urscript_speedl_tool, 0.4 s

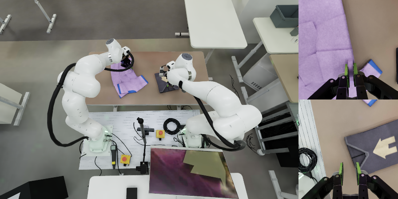R 160 1006 589, -20 98 1, 8 0 100, 31. L -172 1080 805, 34 94 0, 94 -34 1, 12. Camera 1150, 0 91 41, 100 0 0

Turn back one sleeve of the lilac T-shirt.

speedl(in_tool([0.000, 0.000, 0.000, 0.00, 0.00, 0.00]), a=5) # right
rq_move(165) # right
speedl(in_tool([0.000, -0.024, 0.021, -0.06, 0.01, 0.00]), a=5) # left
rq_move(255) # left
